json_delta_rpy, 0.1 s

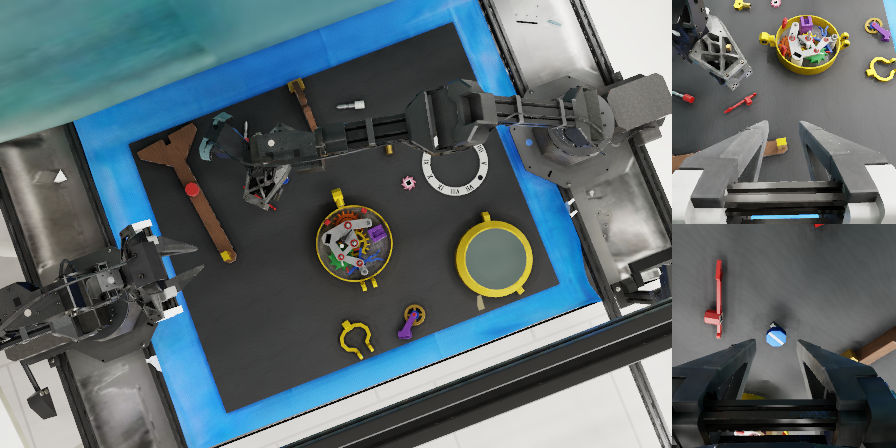R 115 80 56, -5 -3 -100, 71 -71 -1, 31. L 2 248 247, 0 -77 -63, -100 -1 1, 25. Camera -108 43 1361, 7 -2 -100, -35 -94 0

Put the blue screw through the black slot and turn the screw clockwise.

{"right": {"position": {"x": 0.0, "y": 1.4, "z": 2.3}, "rotation": {"roll": 0.4, "pitch": 0.0, "yaw": 0.0}, "grip": 0.56}, "left": {"grip": 0.45}}
